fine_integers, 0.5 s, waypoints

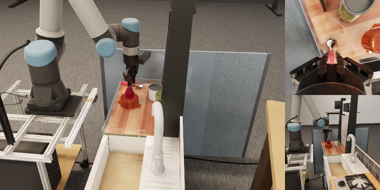R 321 202 23, -2 3 -100, -28 -96 -2, 28. Camera 490 -933 668, -9 84 -53, 99 10 0
32146,20244,2295,-30823,4408,317,2765

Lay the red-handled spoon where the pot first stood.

32215,20144,3197,-30860,4417,302,0
